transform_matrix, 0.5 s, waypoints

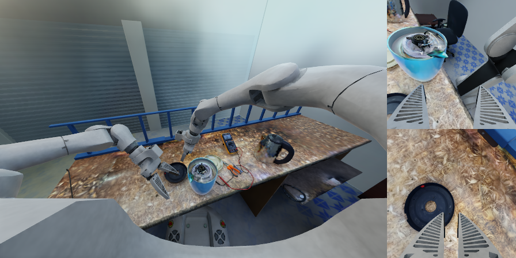R 296 98 88, 9 31 -95, 96 -28 0, 29. L 74 127 151, -26 -67 -69, -97 19 17, 118. Base. Camera -220 26 656, 84 0 -54, 0 -100 0
right matrix: 0.266 0.960 0.092 0.296 0.910 -0.282 0.305 0.098 0.319 0.003 -0.948 0.088; gripper: 0.029
left matrix: -0.021 -0.966 -0.256 0.074 -0.712 0.194 -0.675 0.127 0.702 0.168 -0.692 0.151; gripper: 0.118
base: 0.000 0.000 0.000

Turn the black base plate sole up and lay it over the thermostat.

right matrix: 0.253 0.964 0.077 0.298 0.915 -0.264 0.305 0.103 0.314 -0.007 -0.949 0.081; gripper: 0.030
left matrix: -0.021 -0.966 -0.259 0.071 -0.713 0.196 -0.674 0.127 0.701 0.171 -0.692 0.150; gripper: 0.120
base: 0.000 0.000 0.001
